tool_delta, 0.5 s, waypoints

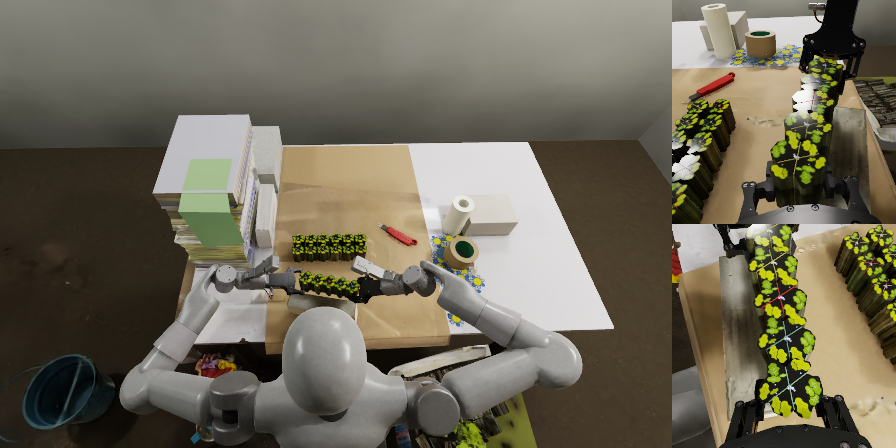R 63 1077 453, -68 71 19, 27 0 96, 42. L -97 1076 485, 94 31 13, 14 0 -99, 41. Camera 1229, 0 83 55, 100 0 0

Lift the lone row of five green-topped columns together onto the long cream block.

R507480501500501500458 L500519489500501500459
